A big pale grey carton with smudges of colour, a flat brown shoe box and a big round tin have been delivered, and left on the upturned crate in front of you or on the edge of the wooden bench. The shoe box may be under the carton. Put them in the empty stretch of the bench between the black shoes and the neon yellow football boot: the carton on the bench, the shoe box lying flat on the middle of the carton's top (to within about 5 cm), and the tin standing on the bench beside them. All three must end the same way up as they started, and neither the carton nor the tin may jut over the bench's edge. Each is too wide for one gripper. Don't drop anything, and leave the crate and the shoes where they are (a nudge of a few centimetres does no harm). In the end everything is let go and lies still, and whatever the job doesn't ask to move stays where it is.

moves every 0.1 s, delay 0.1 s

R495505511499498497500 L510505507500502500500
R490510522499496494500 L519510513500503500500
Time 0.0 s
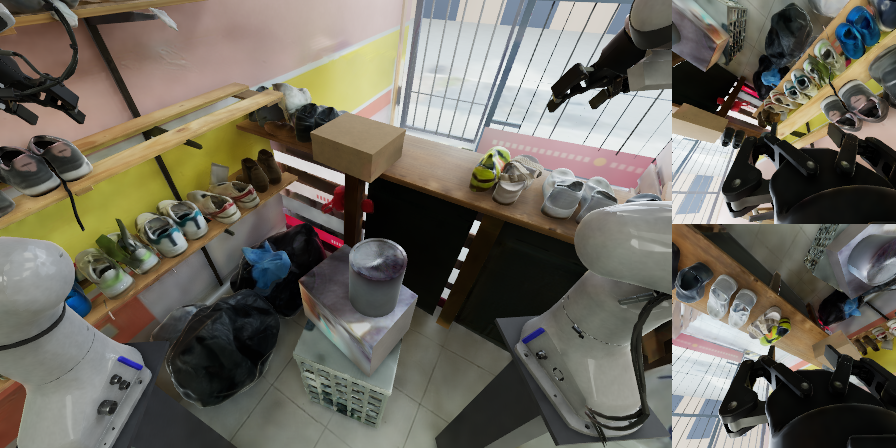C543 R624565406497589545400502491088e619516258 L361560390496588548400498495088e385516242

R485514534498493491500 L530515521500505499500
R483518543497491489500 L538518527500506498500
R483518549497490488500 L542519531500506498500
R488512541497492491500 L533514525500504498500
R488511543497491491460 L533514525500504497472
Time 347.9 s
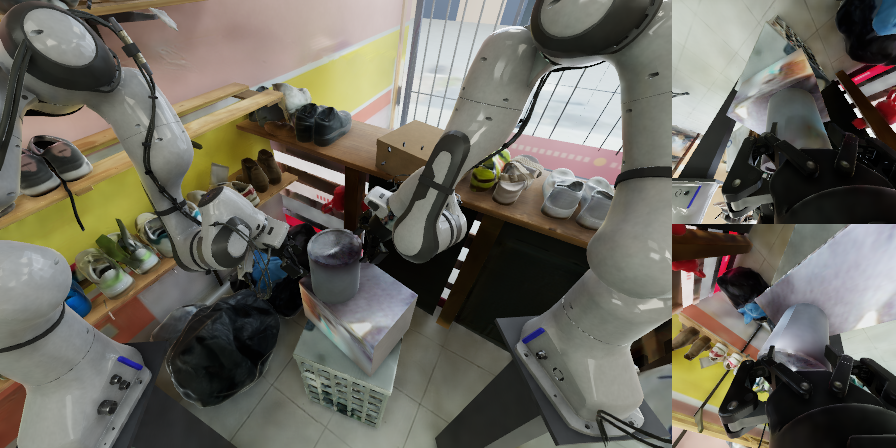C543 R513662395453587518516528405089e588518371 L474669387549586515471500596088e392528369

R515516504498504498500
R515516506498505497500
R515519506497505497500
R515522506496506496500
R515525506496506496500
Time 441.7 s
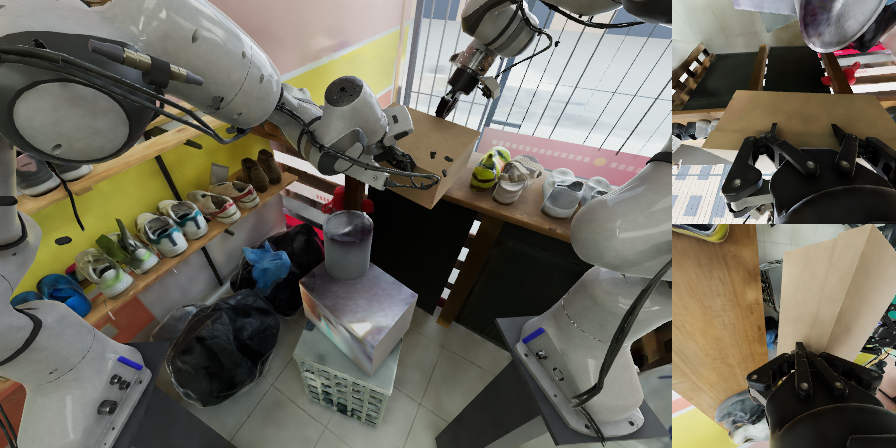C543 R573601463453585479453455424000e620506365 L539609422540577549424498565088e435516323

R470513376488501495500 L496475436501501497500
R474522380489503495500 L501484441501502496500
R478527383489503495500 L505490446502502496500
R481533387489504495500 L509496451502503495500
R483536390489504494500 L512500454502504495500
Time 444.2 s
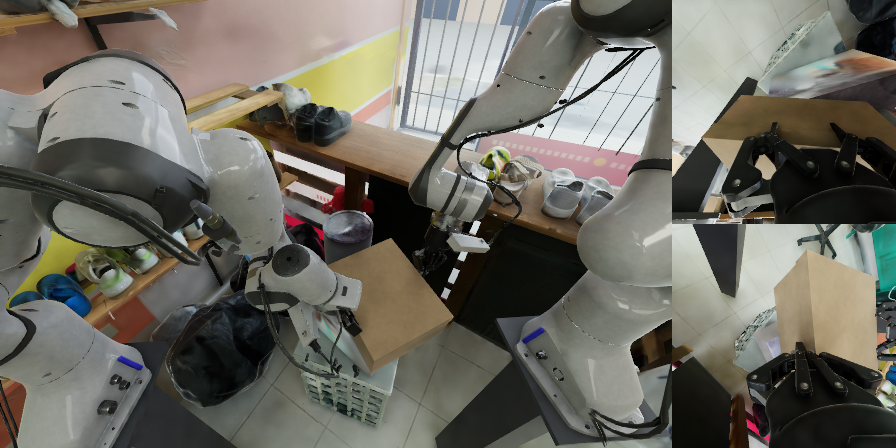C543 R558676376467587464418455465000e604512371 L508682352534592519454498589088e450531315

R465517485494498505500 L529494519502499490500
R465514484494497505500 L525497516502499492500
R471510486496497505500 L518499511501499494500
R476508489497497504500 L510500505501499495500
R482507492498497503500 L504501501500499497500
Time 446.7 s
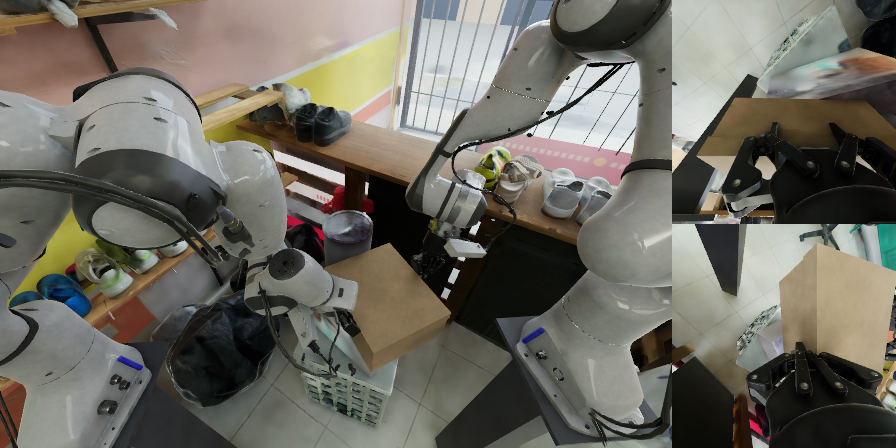C543 R558683378468588465417456466000e603518377 L508686353537591519454501589088e452536318

R488504498
R488504498
R488503498
R488503498
R497499503 L492497494
R506495508 L483493490
R511474510 L478472487
R515453513 L476453485
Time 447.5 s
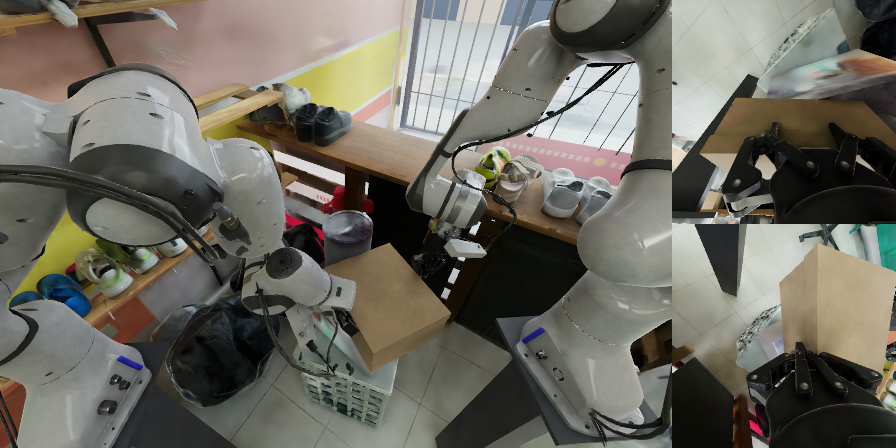C543 R559683378468588465417456466000e603518377 L507685353537591519453501589088e451535318

R512454521501499500500 L477458492499496501460
R509462526504500498500 L476470500497492501460
R505476533507500495500 L470487511494485502460
R501488538508500494500 L466499519491479501460
R498494543509501493500 L465504525489475500460
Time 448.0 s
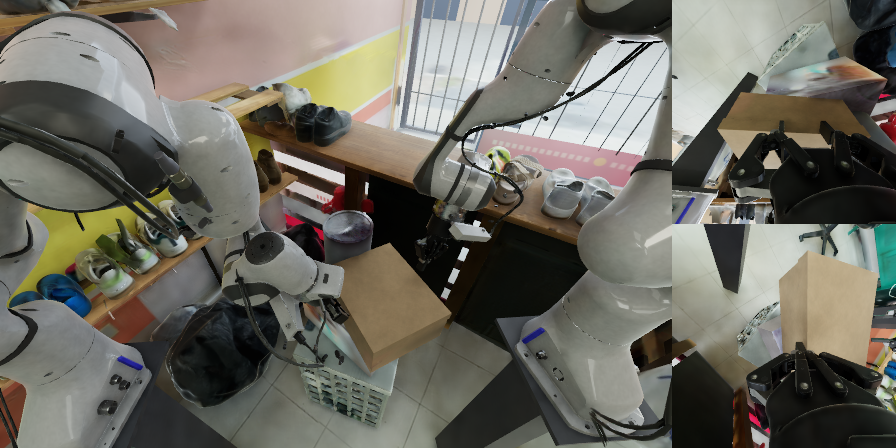C543 R560673385467588466418456464000e604510369 L499673354536591520447502585062e443523318

R495498551511502494500 L466505526489473499460
R493499554513502494500 L469505525489472498460
R491501555513502495500 L471504523489472497462e480496535
R490504555514503495500 L473504522489472496471e479497535
R489507555514503496500 L473504523489472495481
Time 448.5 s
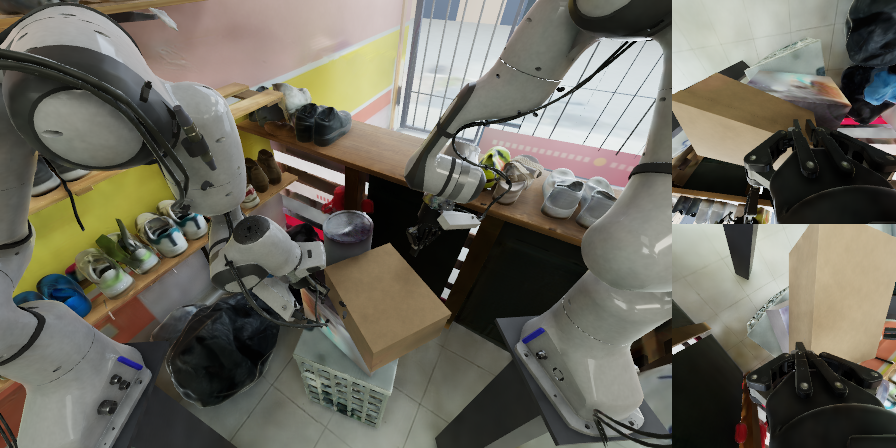C543 R557672398472593476416465460000e600510367 L487674366532592521425511566019e439521328

R488509555514503497500 L474505525489472495491
R486511555514503498500 L476505527490472494500
R484512554515503499500 L479507528490472494500
R483513554515503500500 L481509528490472494500
R480515552515503501500 L486513530490472493500
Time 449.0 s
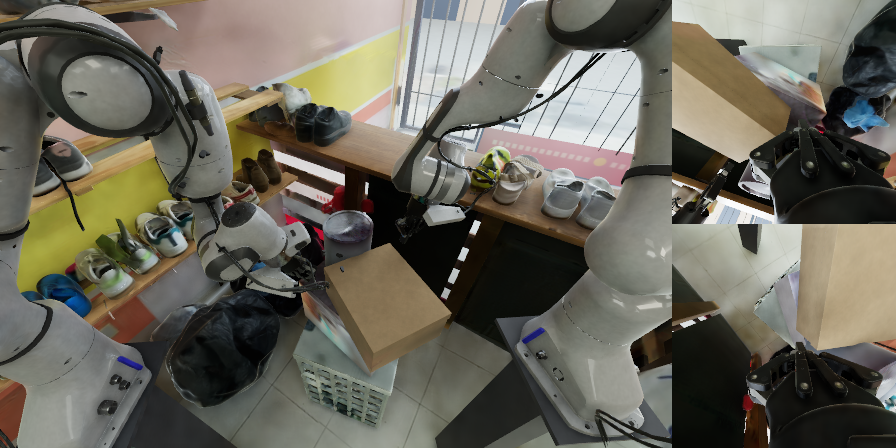C543 R552673413475596492414474456000e596514371 L477675378530593522409521536000e431521340

R477516551515502503500 L490517532491472493500
R475519549515502505500 L495523534491472494500
R475520548515501506500 L500529536491472494500
R477521546514500508500 L506533533492473494500
R480520543513500508500 L510534530493475495500
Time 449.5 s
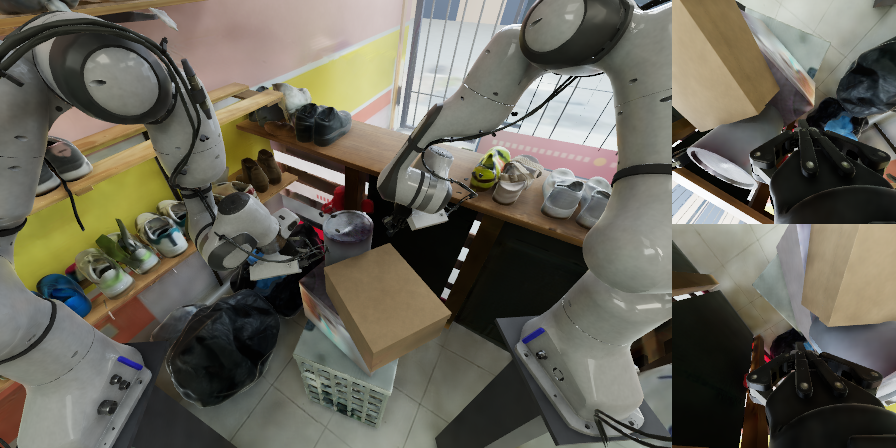C543 R543678426473596509414480454000e594523379 L470677391529593524404529503000e424523350

R483518539511500508500 L511533525493479495500
R490512532508500506500 L512527515495485497500
R492508529507500505500 L512524512495487497500
R492504527507500505500 L510522510496488498500
R492502525507500505500 L511521509496489498500
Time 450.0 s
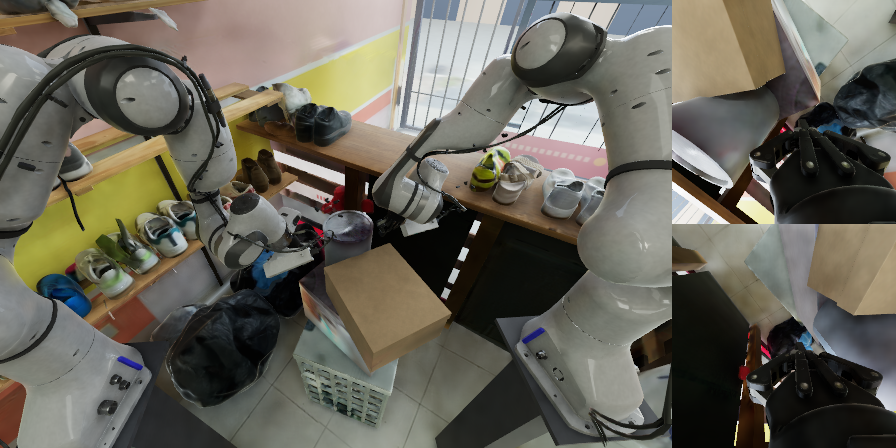C543 R537686433467593518415479451000e600537389 L471683400527593526408533480000e425530355

R493502523507500505500 L510521508497490498500
R496502522506500504500 L510520507497491498500
R497502522506500504500 L509520506497491498500
R497501523506500504500 L509520506497491499500
R497501523506500504500 L509520506497491499500
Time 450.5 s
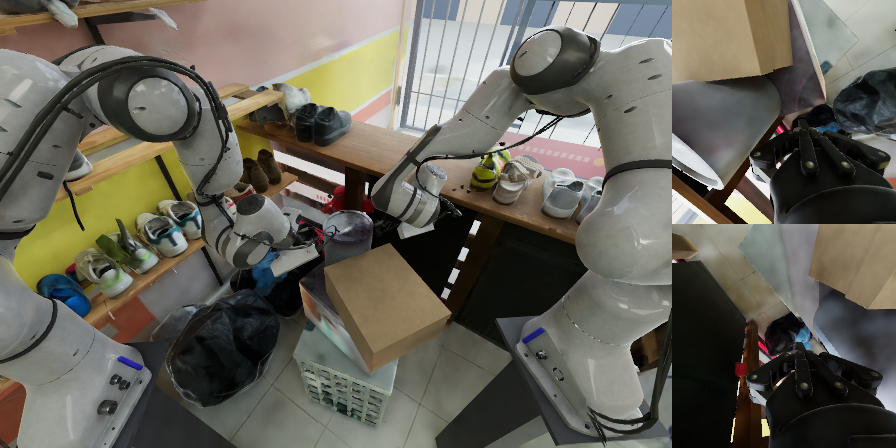C543 R534688436463591521416478450000e603542392 L472686404526593527410534471000e426533356

R499500521505500503500 L509517503497493499500
R500498519505500503500 L509515500498495499500
R501496518505501502500 L508514498498497499500
R502495518504501502500 L507513497498497499500
R503495517504500502500 L506512497498497499500
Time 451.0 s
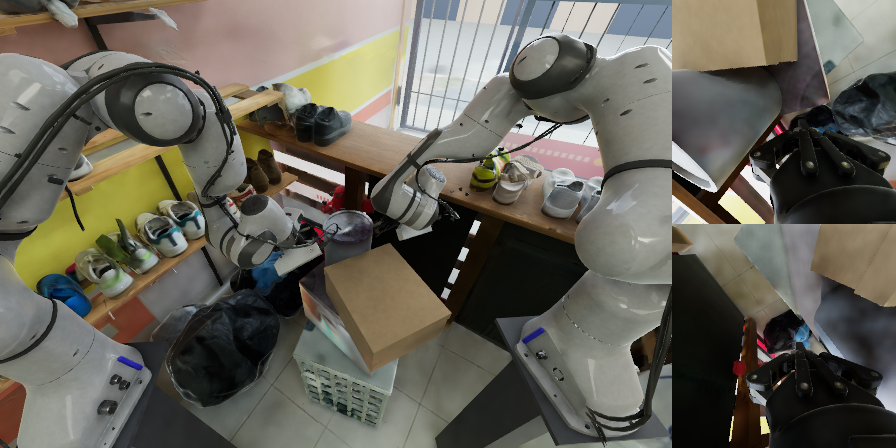C543 R533689437461589523417477449000e605546394 L473688406525593528412534466000e427535357

R503495517504500502500 L506512497498497499500
R503496514503500501500e506502502 L506511498
R503499509e503501501 L504508499
R501500504 L502505500
hold
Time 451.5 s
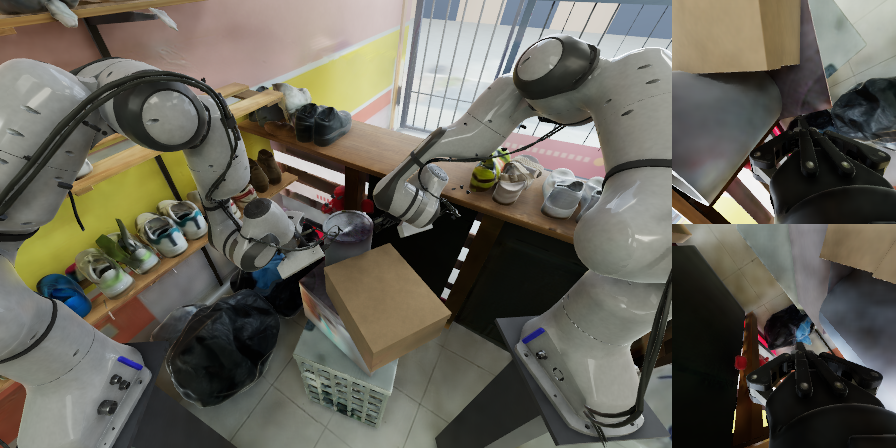C543 R534688441460588525417477448000e607547394 L474691405525593527413534464000e428538358

hold
L499498500
L499498500
L499498500
L499498500
L499498500
L499498500
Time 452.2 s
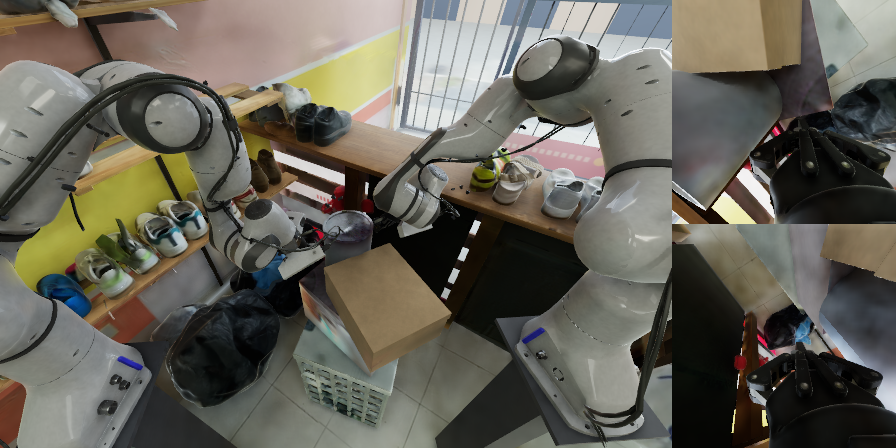C543 R533688441460588525418477448000e607547394 L474691405525593527414534463000e429538358

L499498500
L499498500
R500498501 L499498500
R500498501 L499498500
R500498500 L499498500
L499498499
L499498499
L499499499
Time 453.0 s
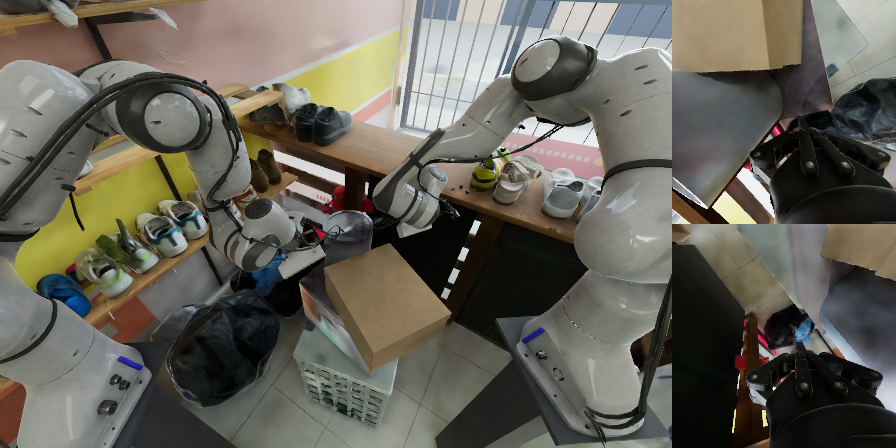C543 R533688442460588526417478448000e607547394 L475691405525593527413534463000e428538358

L498499499
L498500498
R501500498 L498500499
R501500498
R501500498
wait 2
R495500495 L507500503
R490500493 L511500505
R486499492 L515500507
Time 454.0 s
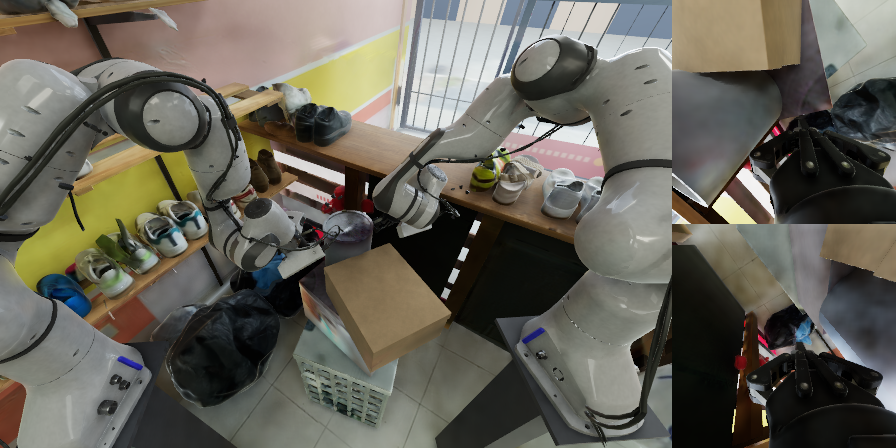C543 R533688441460588526417478448000e606547394 L474691405525593527413534463000e428538358

R488499494 L514501507
R490499496 L513502508
R493500498 L512503508
R493500499 L511503509
R491500498 L511504509
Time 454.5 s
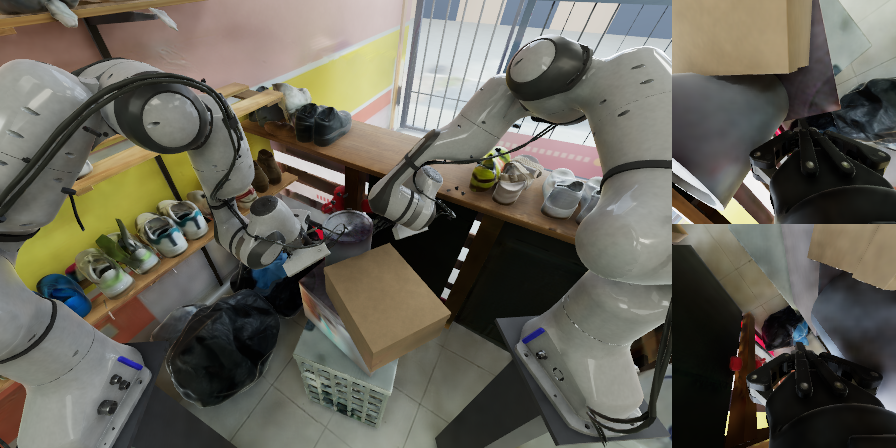C543 R529688439460588525418477448000e603546394 L478690406525593526413534464000e429538357

R489501497 L511504508
R487501496 L512505508
R486501496 L509506507
R486501496 L508506506
R486501495 L509505506
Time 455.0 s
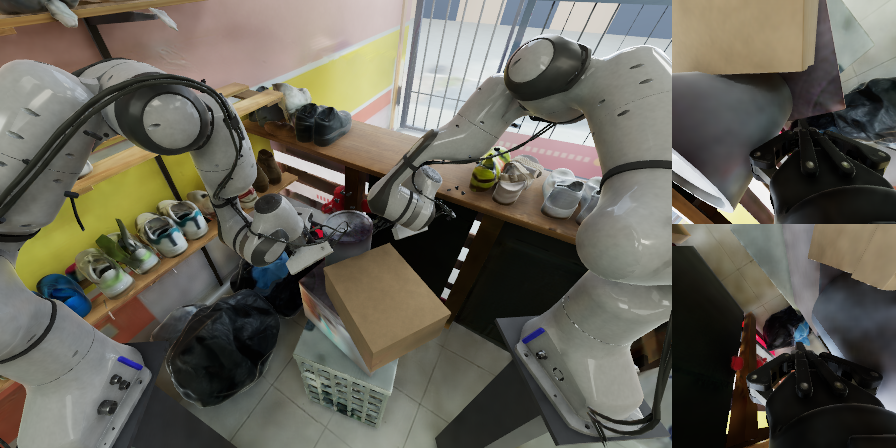C543 R529688439461588525417478448000e602546393 L480689407525593526413533464000e430538356

R486501495 L509505506
R486501495 L509505506
R486501495 L509505506
R485501495 L509505506
R485501495 L509505506
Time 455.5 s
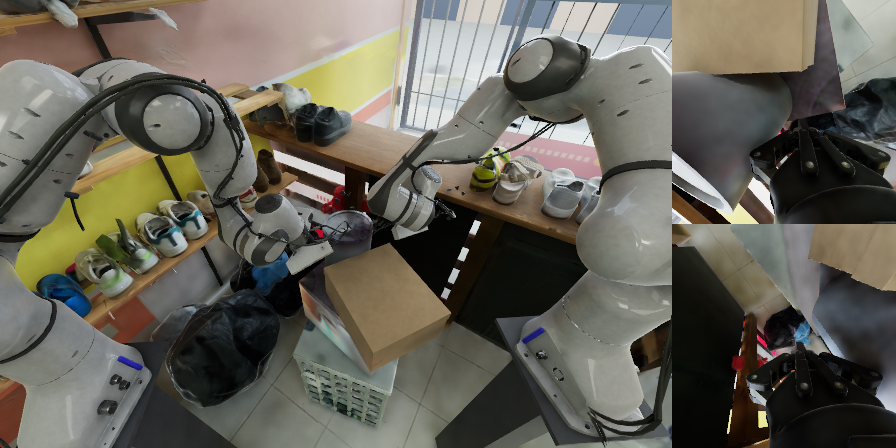C543 R530688439461589526417479449000e602546393 L480690408524593526413533464000e430538356

R485501495 L509505506
R485501495 L509505506
R485501495 L509504506
R485501495 L509504506
R485501495 L509504506
R467490484498498505500 L528485514504500495500
R449479474497495508500 L547466523508501490500
R441469470496495509500 L556453528509501488500
R433459466496494510500 L564439532510502487500
R434451466496494510500 L563431532510502487500
R435445465495493510500 L563425530510502487500
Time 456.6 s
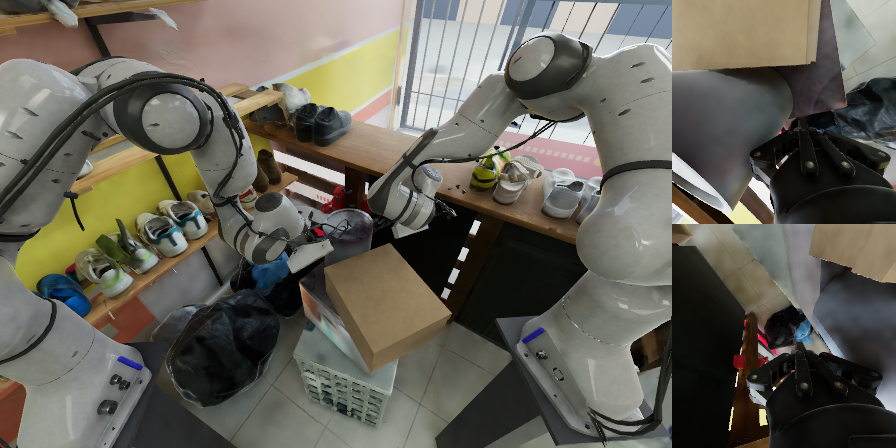C543 R530686440462588527416480449000e602544392 L480688409525593527413534463000e430536355

R436440466495493510500 L564419529509502488500
R437437467494492510500 L565416529508503489500
R439434473494492509500 L567414532507503489500
R441433477494492509500 L569412535507503489500
R443434482494491509500 L571413539507503489500
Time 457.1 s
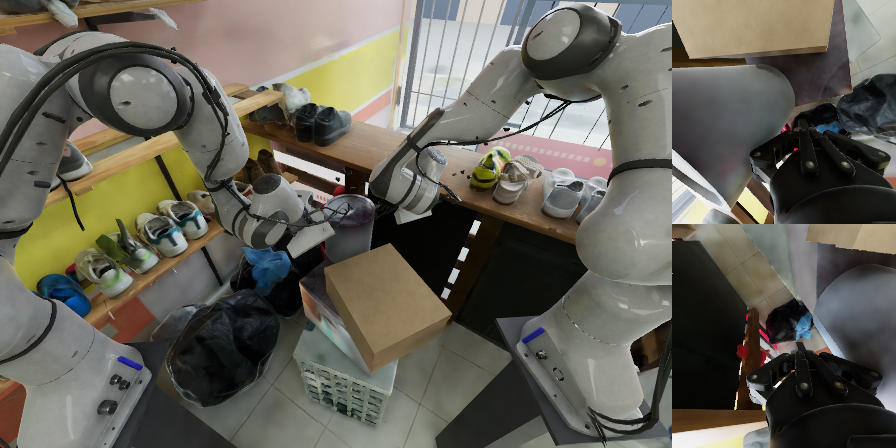C543 R531672445462588529416480449000e603533387 L481675414525592529414536463000e426528352

R445436485494491508500 L573414542507502489500
R447440488494491507500 L575417545508501488500
R448443491494491507500 L576419548508501488500
R447445494494491507500 L575422550508500488500
R446446496494491507500 L574424550508499488500
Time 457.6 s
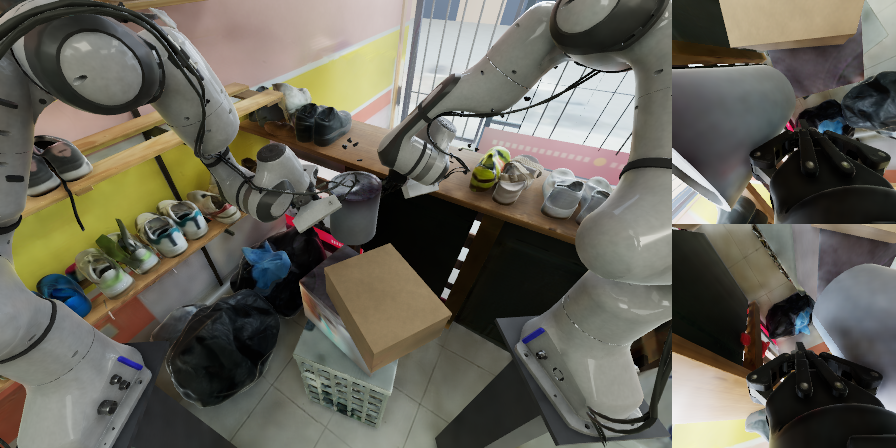C543 R535657453460588527418479447000e604521380 L486660422526592530415537462000e422520348

R445447499495490506500 L573426551508499488500
R444448500496490505500e494485483 L572428550509499487500
R444449501496489505500e493488486 L572430550509498487500
R444451502496490504500 L572431550510498486500
R445454503496489503500 L573433552510498485500
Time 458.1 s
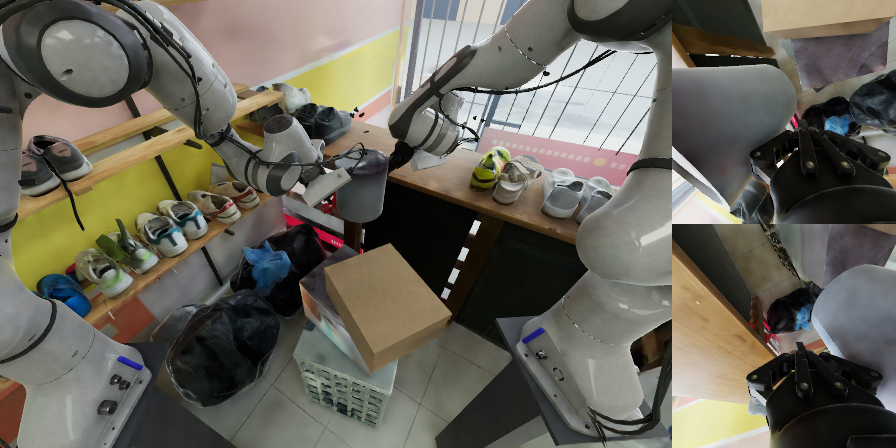C543 R540641466460588526420480443000e606514374 L493645434529590533419541459000e420517346

R445455506497490503500 L573435554511498485500
R446459508498490502500 L572440557511497485500
R446463510498490502500 L571445560511497485500
R447470512498490501500 L571453564512498485500
R448475514498490501500 L571460566512498485500
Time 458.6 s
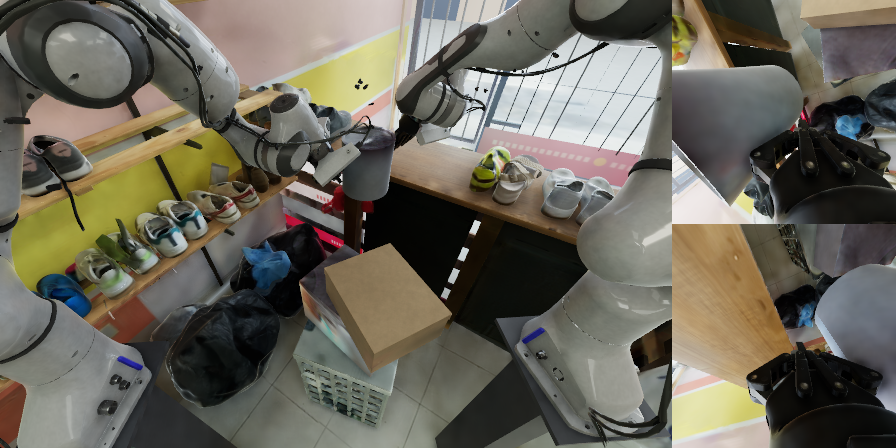C543 R544628481462589527423485438000e606513373 L501633446533586539424549457000e421518347

R448482517498491502500 L571466568512498485500
R448488519497491502500 L570470571512498485500
R448494520497491503500 L569471571512498485500
R448497520496492503500 L567471571511499486500
R449501518496492504500 L565470569511499487500
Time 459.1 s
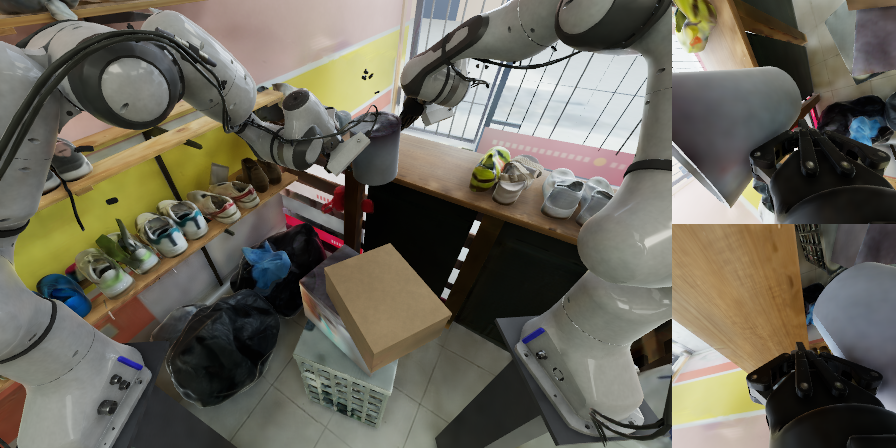C543 R550621497465589529425492434000e606517377 L510631460537581545430556456000e425527353

R450503516495492504500 L563468568510499487500
R451507512494492505500 L560466566510499488500
R452510509494492505500 L556463565510500488500
R453515505493492505500 L551460563511500488500
R455518501493492505500 L547456562512499488500
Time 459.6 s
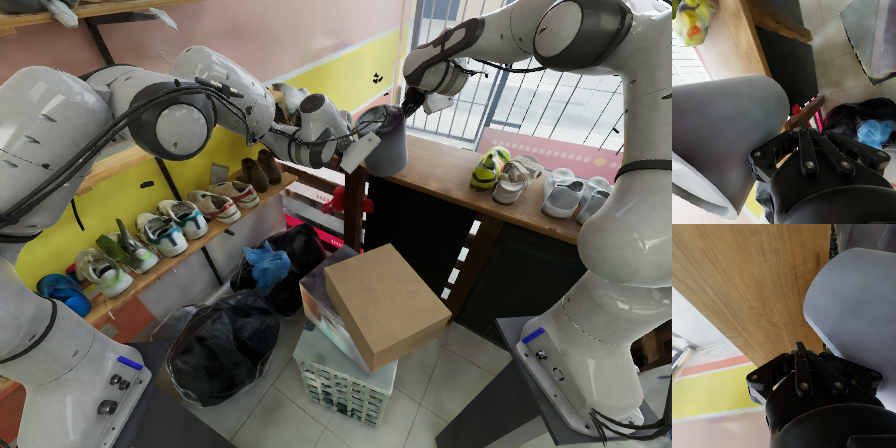C543 R554619512466589530425494434000e606526384 L519638470538581544431557456000e430542359

R457523496493492505500 L542453559512499488500
R457527492493492505500 L538452554512499489500
R456530485492492504500 L534453547512500489500
R455533480492492504500 L531454542512500489500
R453533475492492504500 L527454538512499489500
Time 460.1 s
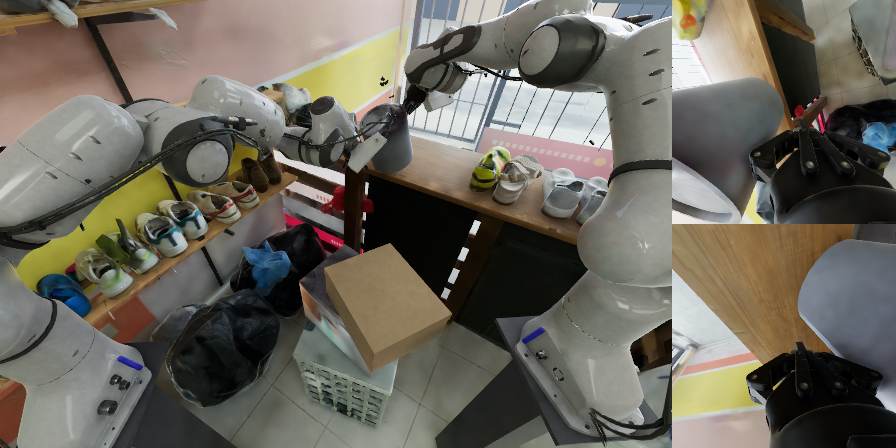C543 R557620520465588531425494434000e606533388 L524642477538581543431557455000e432555362

R452532471492491504500 L524454536512499490500
R462535474491492505500 L519458533511499491500
R473537479490492506500 L514463532510499493500
R500500500500500500500 L500500500500500500500
R500500500500500500500 L500500500500500500500
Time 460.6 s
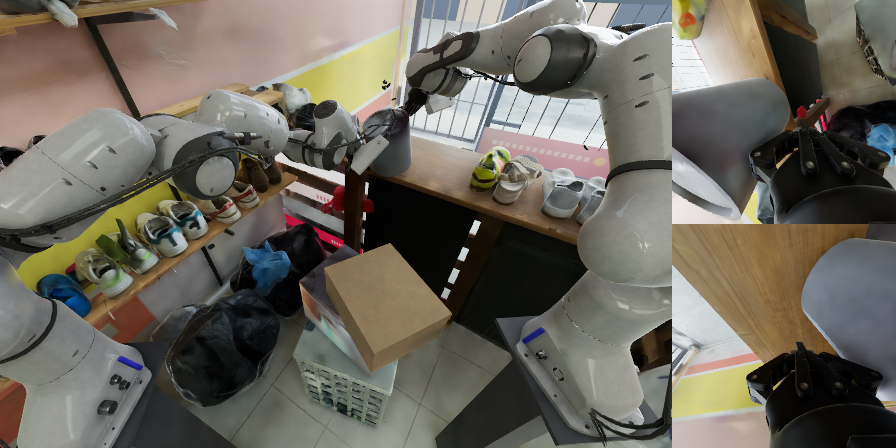C543 R559622524467588533424496435000e606537390 L527644479540581544431558456000e433562363

R498506497 L495502503
R505509499 L491502507
R512511500 L488503508
R513511500 L487505507
R513511500 L487505507
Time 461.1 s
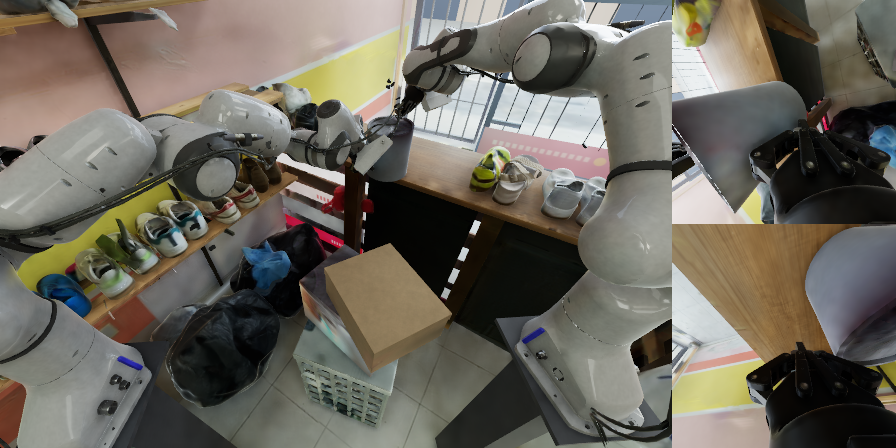C543 R556620523466588533424496435000e605536390 L530643477541580544431558457000e433562362

R513511500 L487506507
R512511500 L488505506
R510510500 L491505504
R505508500 L495504502
R501505500 L499503500
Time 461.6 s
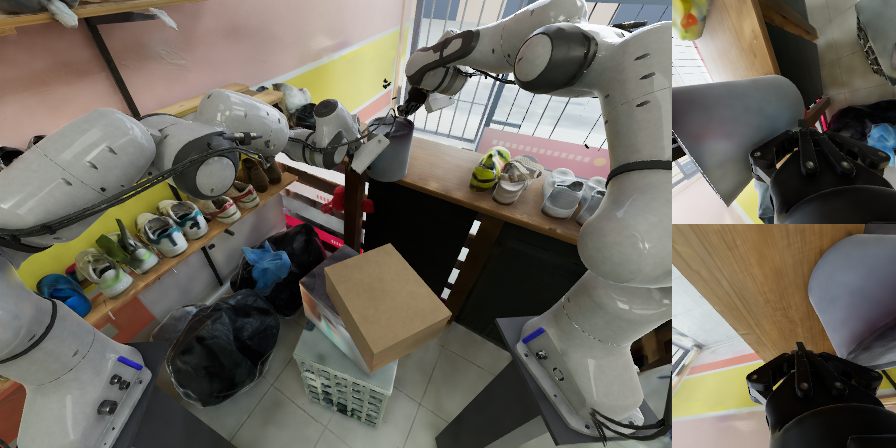C543 R559622523467588533424495436000e606536390 L527643479540581544431558456000e433562363

R498502500 L501502499
R497502500 L502501499
R497502500 L502501499
R497502500 L502500499
R497502500
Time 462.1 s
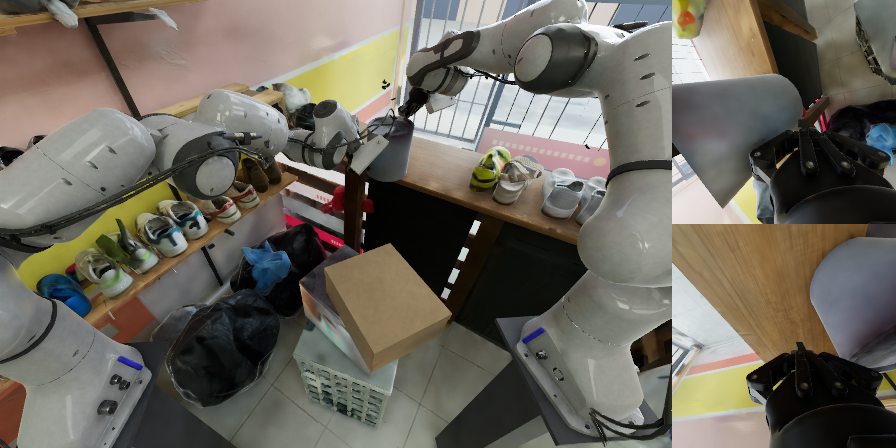C543 R560622523467589533424495435000e607536390 L526644479539581544431558455000e432562363

R497502500
R497502500
R497502500
R497502500
R500489504 L494500495
R503476508 L488500489
R507462505 L486501481502503501500
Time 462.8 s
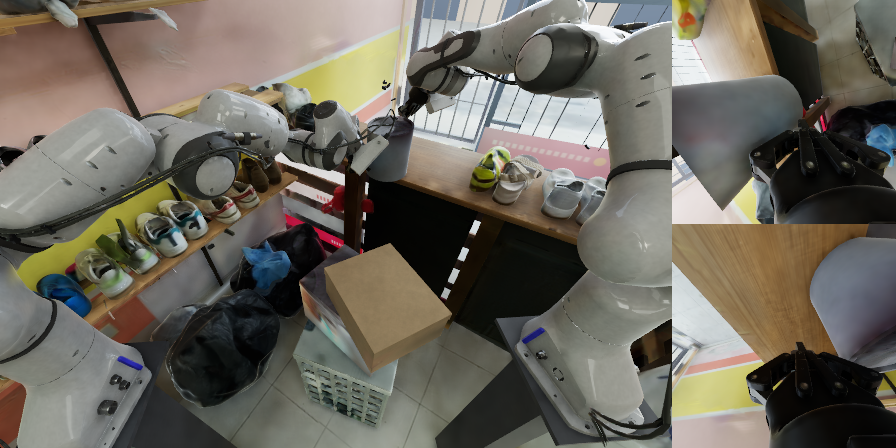C543 R559622523466589532425495434000e607536390 L526645479540581544432558455000e432561363

R511449503 L486501474502505502500
R516442499 L487500469503508503500
R516450497 L488498473502507503500
R515462491 L485499466503509505500
R513474485 L482500460504512507500
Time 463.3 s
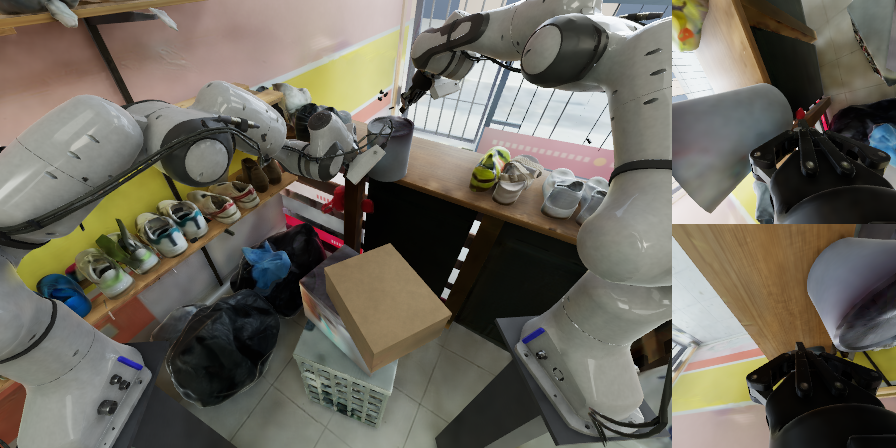C543 R560611524465588532425495434000e608533389 L525647473541579545430559460000e432555362

R512482480 L480502452505514508500
R511484481499503499500 L481501457504512507500
R512481475500504499540 L479500455504513508540
R514478470500504499540 L477499454505514509540
R515476464500505499540 L476499450505516510540
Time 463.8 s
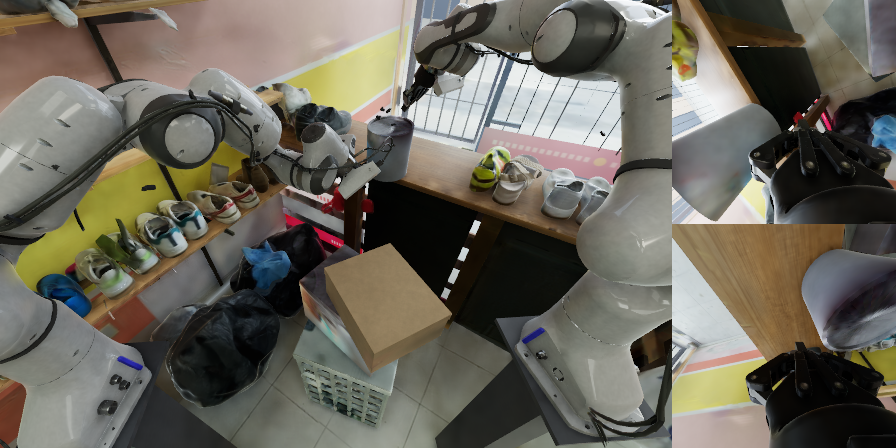C543 R561607519466589530426494433007e609527385 L521651459542579544421556474006e431545359

R515477468500505499540 L479498459504512508540
R516477465500506499540 L478497458504513508540
R517478463501507499540 L477497456504514509540
R518478459501508499540 L476498451505516511540
R516480467501507500537 L480496462504512509540
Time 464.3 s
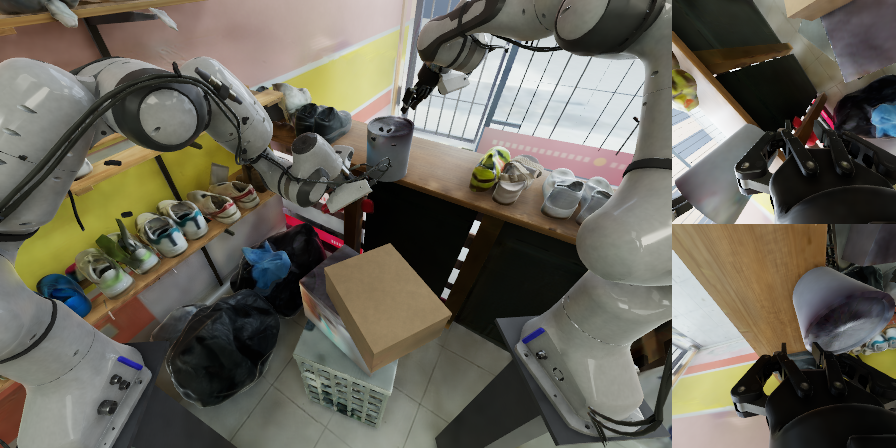C543 R562604509468590529425495434056e609517377 L516653444542581541414550490052e429536356

R517481465500507500528 L479496461504512509532
R518481463501508499518 L477496460504513510523
R518482460501508499509 L475497457505515511514
R517483457501509499500 L473497454505516512505
R517483454501509499500 L473496452505516512500
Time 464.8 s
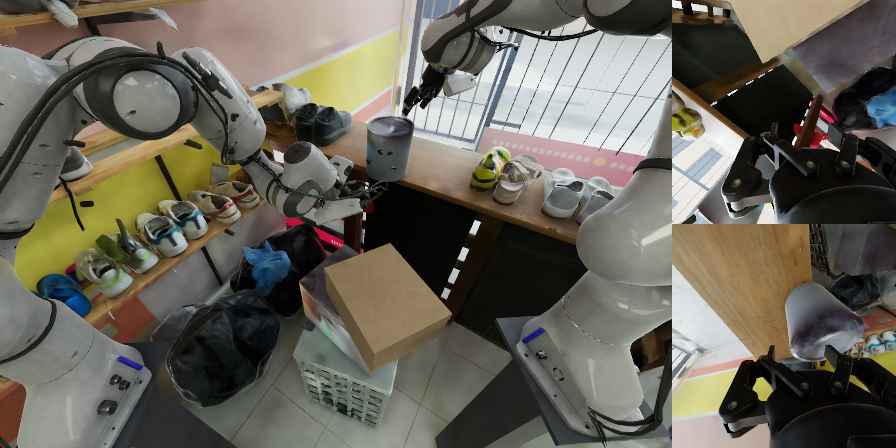C543 R564602497470591529424496435089e610509368 L512655430540584537409540506088e428529351

R516484454502509499500 L473495453505516512500
R515488454502509499500 L473495453504516511500
R514492454503510499500 L473495453504517511500
R513494456503510499500 L473495454504517511500
R511500459503510499500 L473495454505517511500
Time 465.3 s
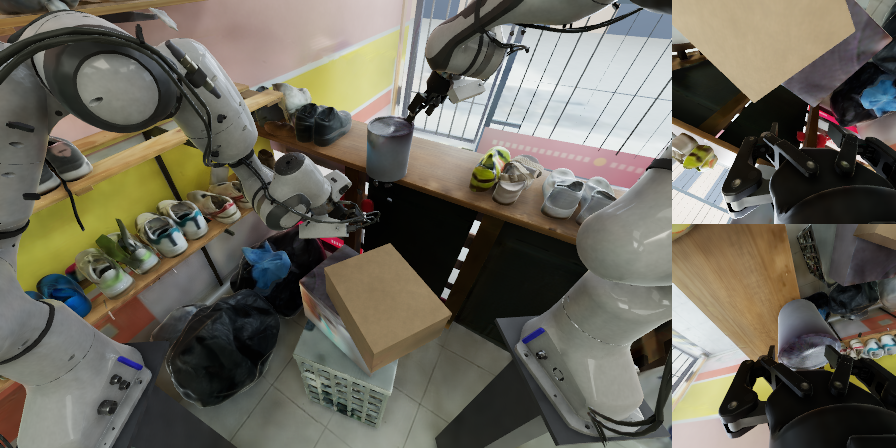C543 R565602482474592529421497439089e610501357 L505658412536588532408528526088e429522344

R510504462504510500500 L474495454505517511500
R509507464504510500500 L475495453505517510500
R507512470504510500500 L476496453504517510500
R505515476505510500500 L476497453504517509500
R503517481505510500500 L477498454504517509500
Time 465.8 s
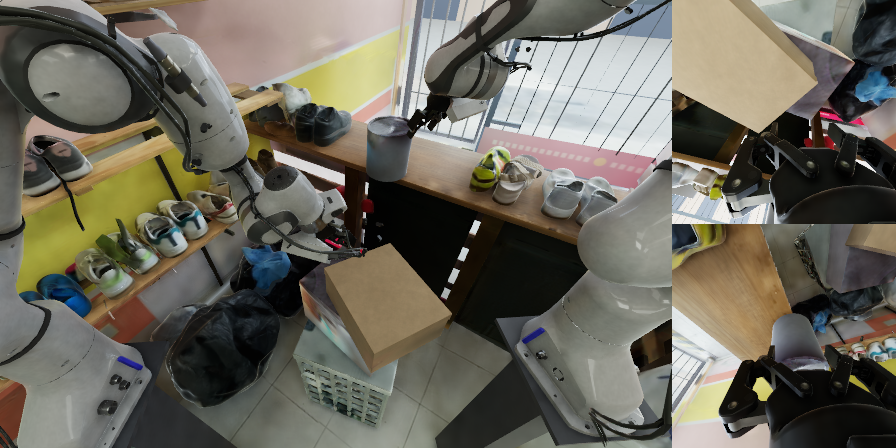C543 R565610470477592532418499443089e609498351 L498660394531591529413515546088e430517335

R505510488505509500500 L481496467504512506500
R503511493505509501500 L484497468504512505500
R502514499506509501500 L485499466504513505500
R500520501506509501500 L485502461505515506500
R501517503505508501500 L487501468504513505500
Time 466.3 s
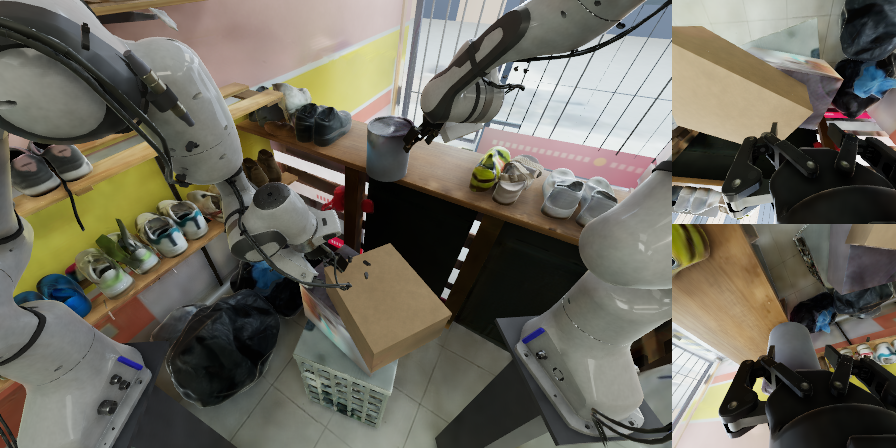C543 R562618464479591536414501448089e608498351 L493663380528592527421507560088e433515326

R500519506506509502500 L491504467505513504500
R500519509507509503500 L494508467505514504500
R499521510507510503500 L495513465506515504500
R500516509506509503500 L496513473506512503500
R499517511507509503500 L501519476507511502500
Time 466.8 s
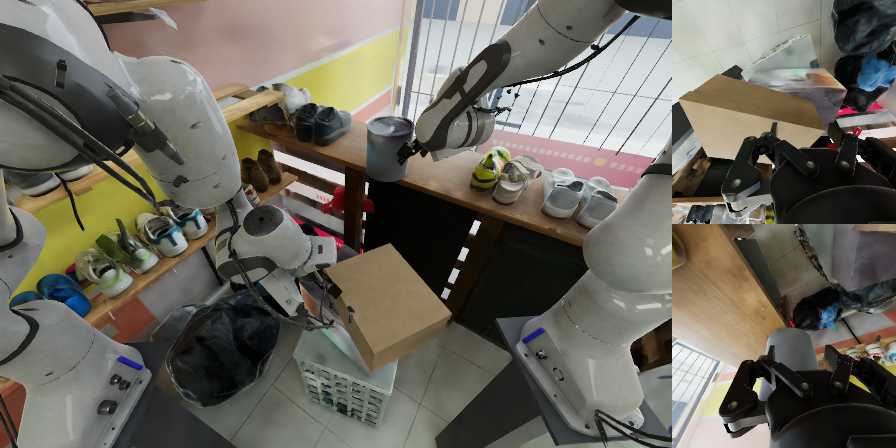C543 R559629463480589541412502453089e604502358 L491667364528593525432500573088e437516317

R498517513508509504500 L506523479508512502500
R497519514509510504500 L510527479508513502500e530531474
R498516513508509504500 L510524485508511501500e526529478
R499513514507509504500 L514524491508510500500
R500509516507509505500 L516522496508508499500
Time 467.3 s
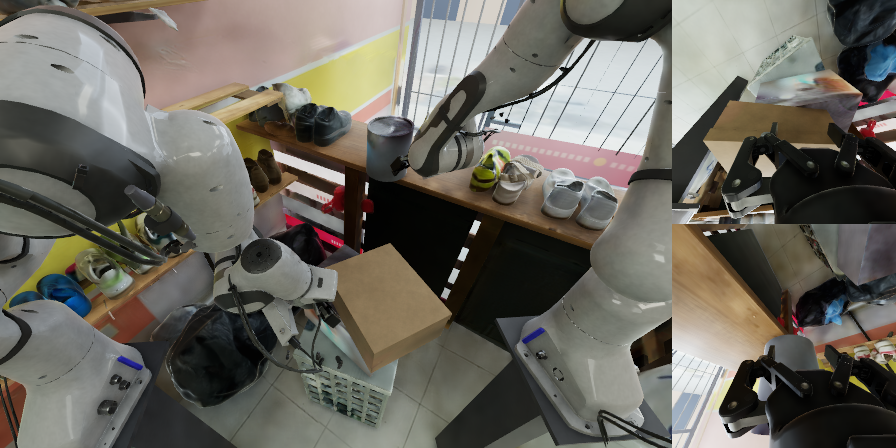C543 R556640464480586548409502458089e597508364 L492675353529592526443494582088e445523309

R501504518507509505500 L517520499507507499500
R501502519507508505500 L516518500507506499500
R501500518506508504500 L515514501506506499500
R501498517506507504500 L513511503506505499500
R501496516506507504500 L511509504505504499500
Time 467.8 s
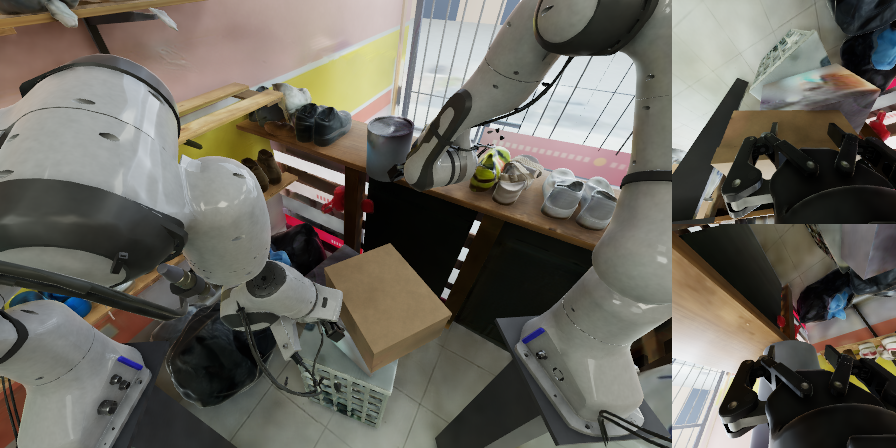C543 R555646465480583552407501462089e594513369 L496682350531591528449491586088e451531304

R502495516505506503500 L510507504505504499500
R503495515505506503500 L510506504505504499500
R503494516505506503500 L510506504505503499500
R503493515505506503500 L509504504505503499500
R504491514504506503500 L507502505504502499500
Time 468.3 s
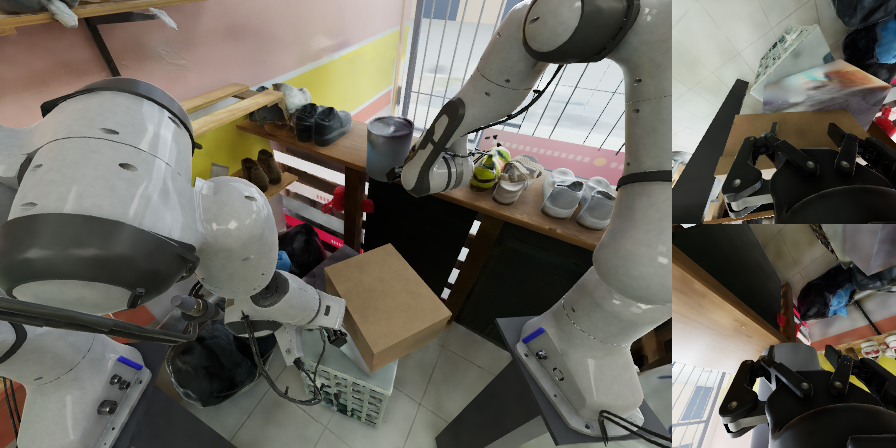C543 R554648466480581554407501464089e592516371 L498685348533590529453489587088e453536302

R504490514504506503500 L506500506504502499500
R504488513504505503500 L504498508504501499500
R504488513504505502500 L504498508504501499500
R505488512503505502500 L504497508504501499500
R504490510503504502500 L503498506
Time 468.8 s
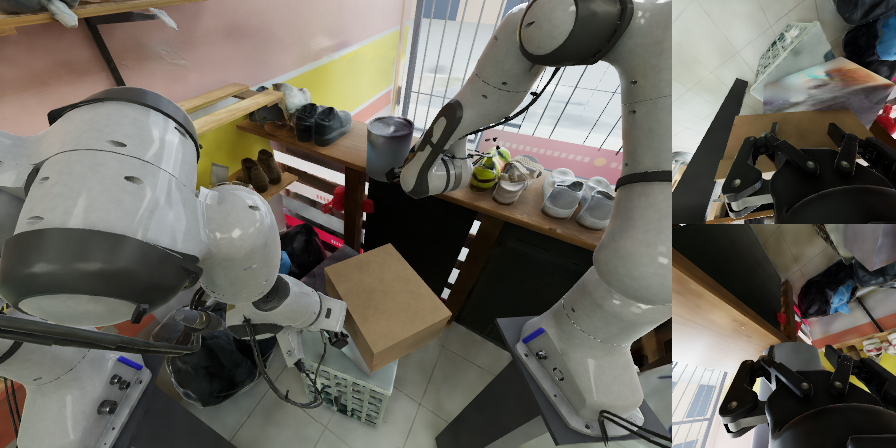C543 R554648467480580556406500466089e591517372 L499686349534589530454488588088e454537300

R503493507502503501500 L502499504
R502496503 L501500502
R501498500
hold
hold
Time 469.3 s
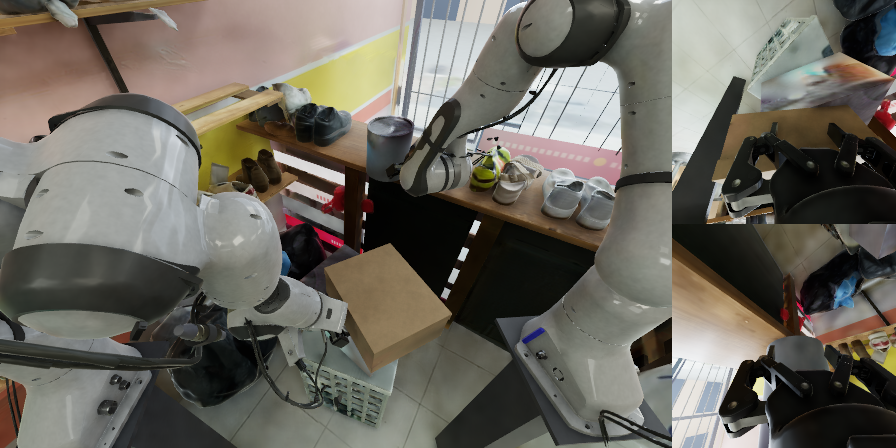C543 R555646470481579559405500469089e590517372 L500686350535588532454486588088e455538299

hold
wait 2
R497499511503499501500
R493499524507499503500
R489495534508499503500
R487493541508499503500
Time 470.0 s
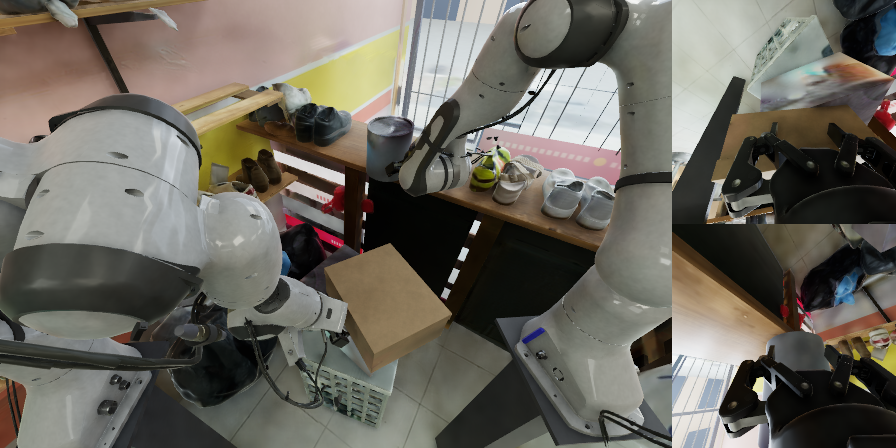C543 R554645471480577561405500469089e590517372 L500686350535588532454486588088e455538299

R486490542508498503500
R486486542508497503500
R487489542507494502500
R487490546507492502500
R485492551507489503500
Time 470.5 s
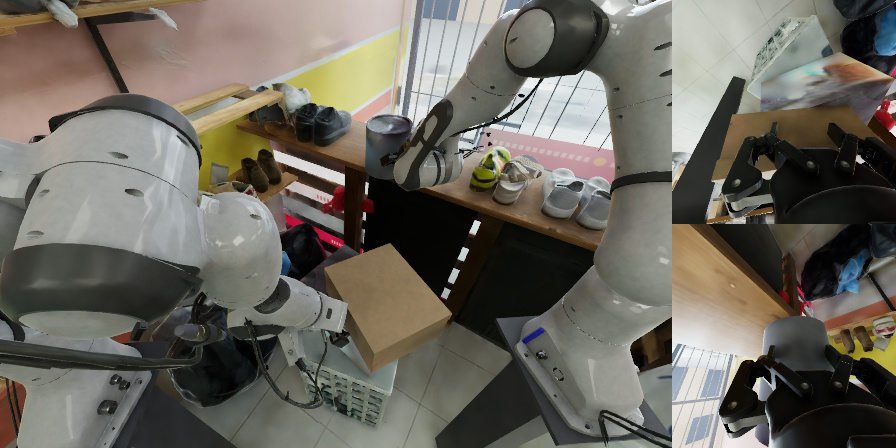C543 R550641483477571567405500468089e590522376 L500686350535588532454486588088e455538299

R482495555506488503500
R480498556506487503500
R478500557505487502500
R476502555505487502500
R474503554505488502500
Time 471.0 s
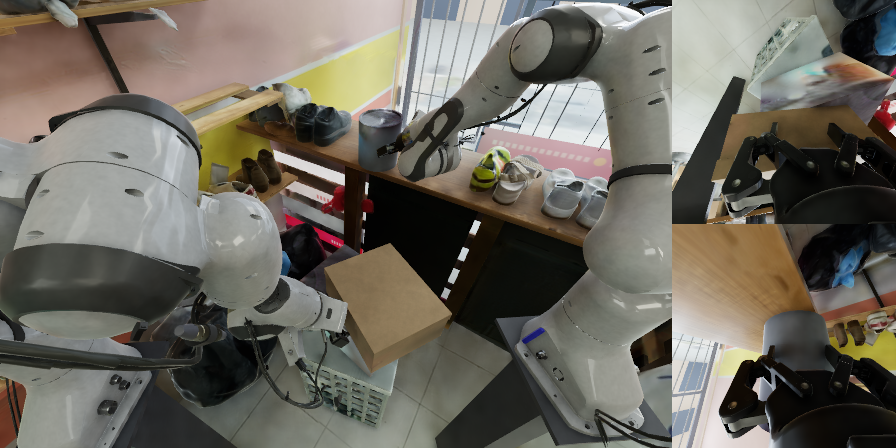C543 R545638497466566567410499455089e599530385 L500686350535588532454486588088e455538299

R473504553505488502500
R472505553505488502500
R472505552505489503500
R472505552505489503500
R472505551505490503500
